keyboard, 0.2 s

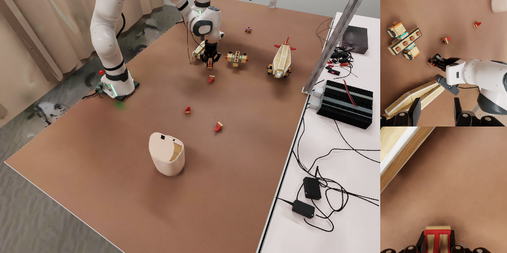R 101 828 1170, -2 100 -1, 100 2 4, 31. L 328 482 1341, -56 69 -46, -51 -72 -47, 45. Camera 848, -3 78 62, 100 3 0

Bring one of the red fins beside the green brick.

R> x31 L> x1
